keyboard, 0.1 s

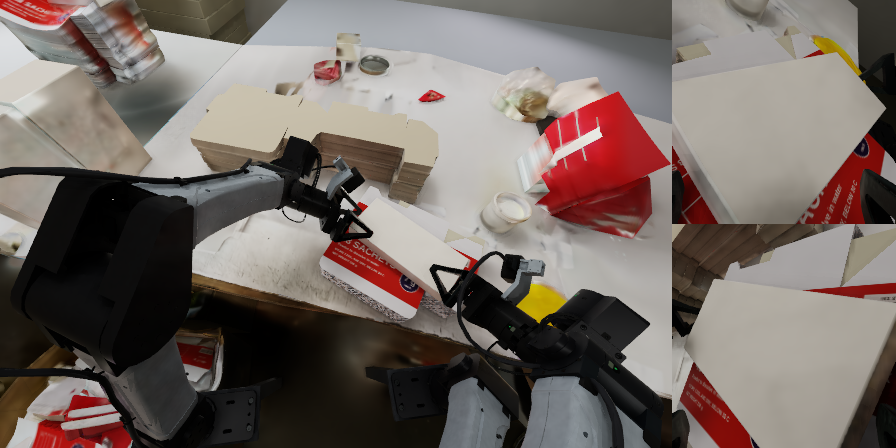R 241 428 137, -34 52 78, 77 63 -9, 98. L 75 437 271, 91 41 -11, 11 -49 -87, 98. Camera 551, 4 86 51, 100 -5 0

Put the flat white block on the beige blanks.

R> a1 w1 L> f1
